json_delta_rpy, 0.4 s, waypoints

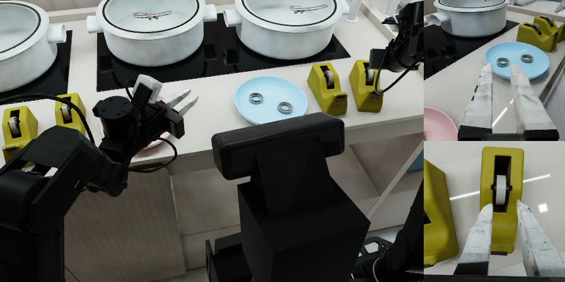R 434 -514 114, 64 -23 -73, -34 -94 -1, 26. L 397 -3 172, 55 -84 -1, -84 -55 0, 17. Camera -124 101 658, 61 -18 -77, -28 -96 0

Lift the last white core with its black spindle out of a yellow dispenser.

{"right": {"position": {"x": 11.9, "y": -5.9, "z": -38.4}, "rotation": {"roll": 0.0, "pitch": 0.5, "yaw": -1.4}, "grip": 0.27}, "left": {"position": {"x": -0.1, "y": 0.0, "z": 0.1}, "rotation": {"roll": 0.0, "pitch": 0.0, "yaw": 0.1}}}
